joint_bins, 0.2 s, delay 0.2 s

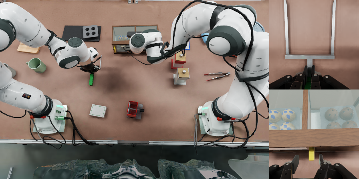R joints 40 31 13 -114 -59 150 100, 432 -23 68, 45 2 -89, 4 -100 0, 50. L joints -18 10 -18 -161 20 170 -56, 281 292 14, 2 0 -100, 0 -100 0, 12. Camera -234 -27 1034, 36 1 -93, 1 -100 -1

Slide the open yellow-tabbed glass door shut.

128 128 128 128 128 128 128 142 128 128 128 128 128 128 128 16
